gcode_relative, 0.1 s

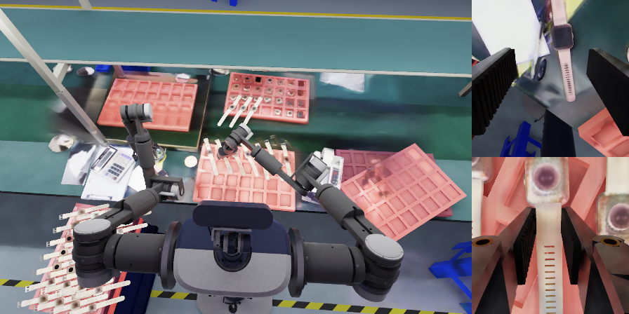R 563 84 49, 32 14 -94, 38 -92 -1, 20. L 459 423 179, -4 1 -100, 64 -77 -3, 54. Camera -102 -15 1280, 47 3 -88, 5 -100 0

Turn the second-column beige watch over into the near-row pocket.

T1 G91 G1 X4.6 Y3.9 Z11.8 A0.8 B-1.2 C0.0 S15.8
T2 G91 G1 X6.0 Y-8.6 Z6.2 A-2.1 B-1.3 C-0.7 S56.2
